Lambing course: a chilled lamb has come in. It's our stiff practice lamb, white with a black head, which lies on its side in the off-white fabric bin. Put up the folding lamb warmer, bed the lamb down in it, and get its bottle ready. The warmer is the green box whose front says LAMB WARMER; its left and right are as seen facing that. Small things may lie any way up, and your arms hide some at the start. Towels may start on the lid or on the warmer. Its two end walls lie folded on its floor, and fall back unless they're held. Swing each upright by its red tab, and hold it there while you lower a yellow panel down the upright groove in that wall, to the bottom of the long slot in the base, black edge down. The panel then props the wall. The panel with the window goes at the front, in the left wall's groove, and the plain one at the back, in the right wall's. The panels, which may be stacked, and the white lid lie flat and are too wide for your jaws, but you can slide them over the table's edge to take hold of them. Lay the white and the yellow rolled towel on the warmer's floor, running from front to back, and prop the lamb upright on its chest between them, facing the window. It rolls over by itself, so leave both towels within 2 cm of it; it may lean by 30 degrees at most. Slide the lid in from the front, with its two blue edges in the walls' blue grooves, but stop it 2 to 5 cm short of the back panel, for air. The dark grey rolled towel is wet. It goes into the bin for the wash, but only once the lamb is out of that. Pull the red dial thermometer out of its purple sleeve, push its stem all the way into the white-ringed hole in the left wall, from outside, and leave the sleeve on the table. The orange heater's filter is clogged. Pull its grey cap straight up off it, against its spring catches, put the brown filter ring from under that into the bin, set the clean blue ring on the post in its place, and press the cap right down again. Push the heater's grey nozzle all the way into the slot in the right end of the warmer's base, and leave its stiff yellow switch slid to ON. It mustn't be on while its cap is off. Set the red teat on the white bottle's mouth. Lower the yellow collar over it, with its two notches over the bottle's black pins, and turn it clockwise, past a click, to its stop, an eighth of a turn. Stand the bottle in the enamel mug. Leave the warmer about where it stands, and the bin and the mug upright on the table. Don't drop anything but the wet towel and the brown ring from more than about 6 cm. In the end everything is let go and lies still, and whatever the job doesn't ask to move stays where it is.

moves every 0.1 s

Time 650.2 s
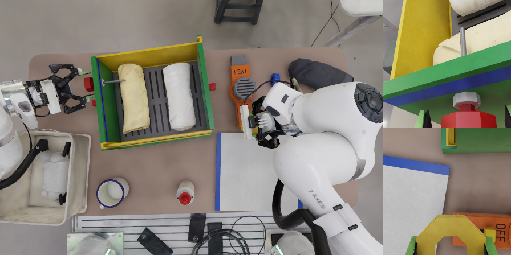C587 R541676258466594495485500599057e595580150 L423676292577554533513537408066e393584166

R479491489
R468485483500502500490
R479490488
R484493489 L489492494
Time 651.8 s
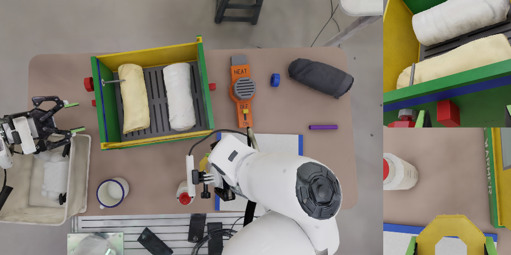C587 R509657230466594498492499600057e591580128 L421662264581552526512530405066e396577140

R486492480 L511494475498501498500
R480487471500501500490e504502483 L513490466497501497500
R487491479e504501488 L508492476
R490494483500502500490 L509495478498501499500
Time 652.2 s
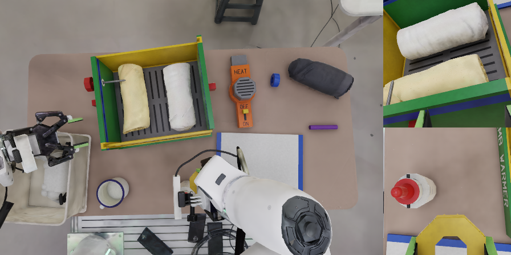C587 R503653220466594498494499600057e593581122 L426659253583551524511526404066e398576130

R488493482 L512496475497502498500
R480487471 L516492467497502497500
R487490479 L509494477
R490498485499502500490 L511498479498501498500
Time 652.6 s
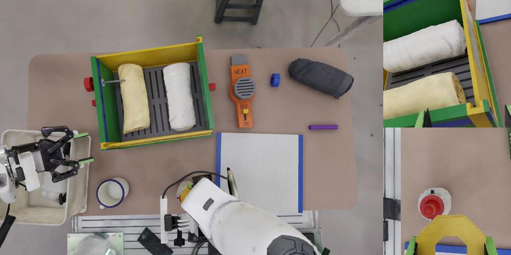C587 R497649211466594499495499600057e593582117 L431657243585549520510523403066e399577120

R487502484 L516500476497501498500
R482501475 L520499469497501497500
R488499483 L513497479
R497511495501501500490 L515502482498501498505
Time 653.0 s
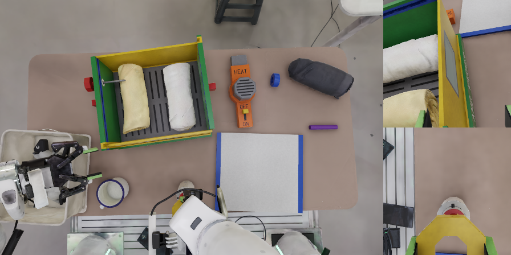C587 R492649203466594499496500600057e593582114 L437657232587547517509519402066e400579111

R500523502 L519505480496502498505
R498529501 L525506473496502497500
R497518500 L515502482
R498506501 L517506485499500498500
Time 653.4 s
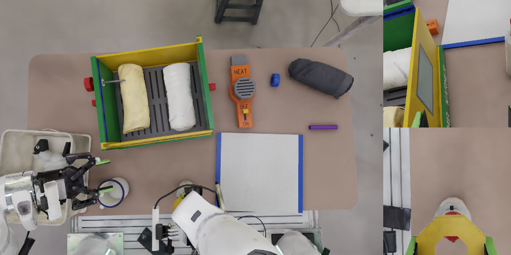C587 R492657203466594499497500600057e593582114 L445659224588545513508514401071e400581105

L522511485497501497500
L529514479497501497500
L517508487
L517508489499500499507
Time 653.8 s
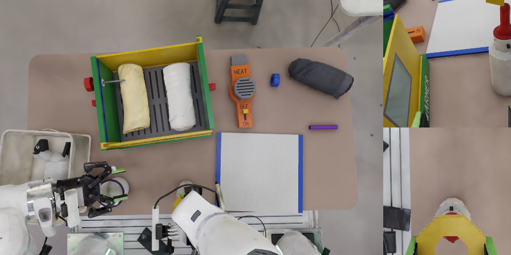C587 R492657204466594499497500600057e593582115 L454664217590543510507510401071e399582102

L522513488497501497507
L529520485497502497505
L519514492
L518512493498500498504
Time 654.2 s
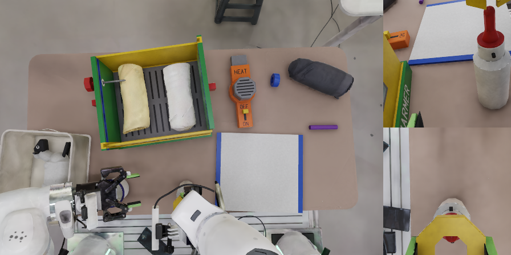C587 R492657204466594499497499600057e593582115 L463670212591540507505506400078e398582104

L522514491497501497500
L528521487497501498500
L519514494
L515509495500500499504
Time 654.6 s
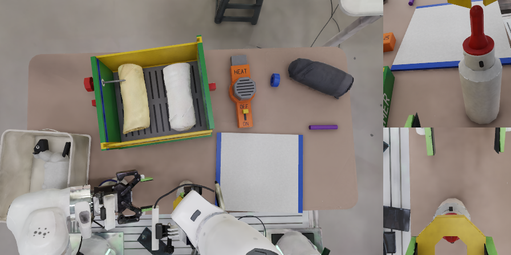C587 R492657204466594499497499600057e593582115 L471676207592539505504503400082e398580109

L513509495499501498500
L515511494
L512508497499500499500
L510505498
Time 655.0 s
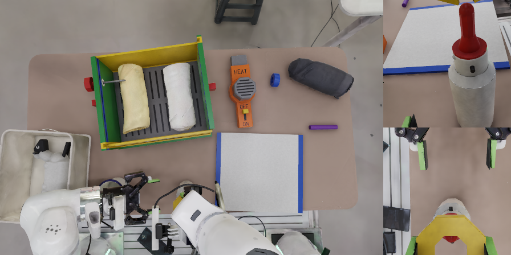C587 R492657204466594499497499600057e593582115 L476680205593537503503501400086e398579112

L507505498499500499500
L507505499
L506504499
L507503499500501499500
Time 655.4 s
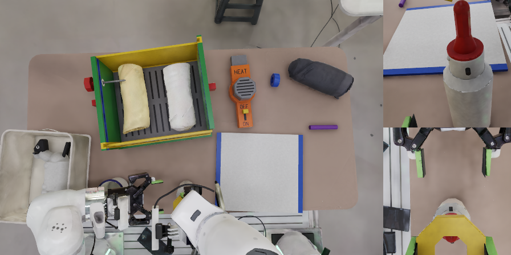C587 R492657204466594499497499600057e593582115 L479682204593536502502500400086e399579114

L507504499
L505503500
L503500500
hold
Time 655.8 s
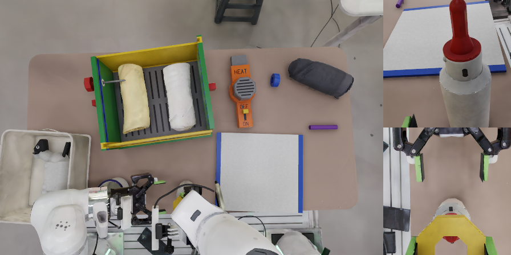C587 R492657204466594499497499600057e593582115 L480683203593536502502500400086e399578117

hold
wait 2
R500503500 L513504500
R500505500 L523508500
R501505500 L520508500
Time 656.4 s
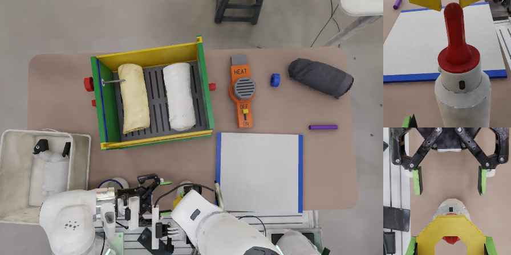C587 R492658204466594499497500600057e593582115 L485684203593536501502500400086e400578119

R501506500 L514506503
R500508499 L512504502
R500509499 L515506501
R500506500 L510505502
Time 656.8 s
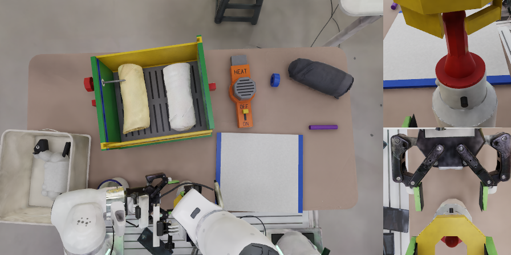C587 R492661204466594499497500600057e592582115 L490686203593536502502500400086e401577124

R501504500 L506503502
R500504500 L507502501
R500505500 L509503501
R500505500 L508503501
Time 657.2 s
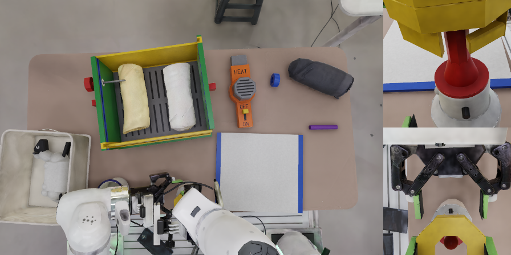C587 R492662204466594499497500600057e592582116 L493687203593536502502500400086e402577126

R501505500 L507504501
R500505499 L507503501
R500503499 L506502502
L503501502500500500460
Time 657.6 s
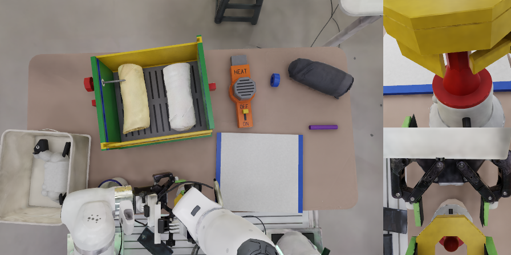C587 R492664204466594499497500600057e592582116 L495688203593536502502500400084e403577128

L500501501500500500460
L500501500500500500460
L500501501500500499460
L500500501500500499460
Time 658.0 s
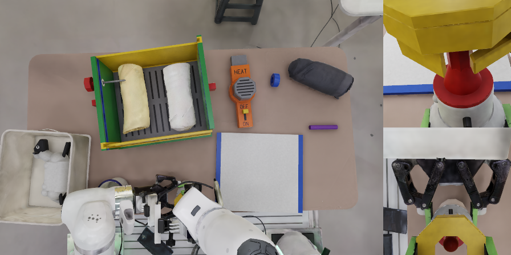C587 R492664204466594499497500600057e592582116 L495688203593536502502500400057e403577129

L500500501500500500460
L500500500500500500460
L500500500500500500460
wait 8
R499504500499501501490
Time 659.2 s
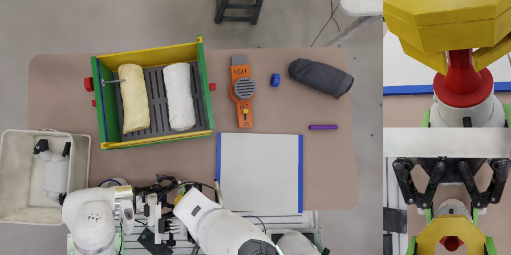C587 R492664204466594499497500600057e592582116 L495688203593535502502500400057e403577129

R498508500499501502490
R498516501
R498520501
R498515501
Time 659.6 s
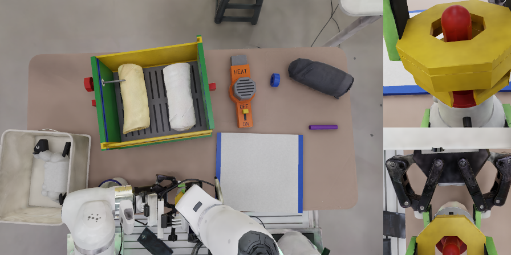C587 R492670204465593499498500600057e592582117 L495688203594535502502500400057e403577129

R498511500
R499509500
R499509500
R498508501
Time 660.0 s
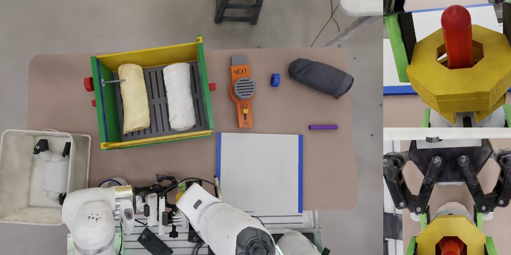C587 R492674204464593499498500600057e592581119 L495688203594535502502500400057e403577129

R498507500
R499508500
R499507501
R498507500
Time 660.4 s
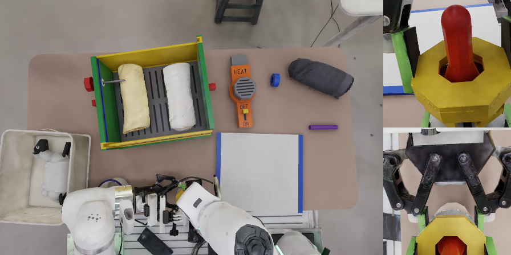C587 R492676204464593499498500600057e591581120 L495688203594535502502500400057e403577129

R498508500
R499506500
R499503500500507500490
R499501500500513500490
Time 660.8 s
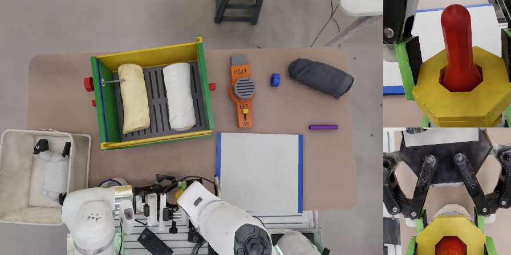C587 R492678204464593501504501600057e591581120 L495688204594535502502499400057e403577129

R500502500501515500490
R500502500500515500490
R500502501500515499490
R500502501500515499490
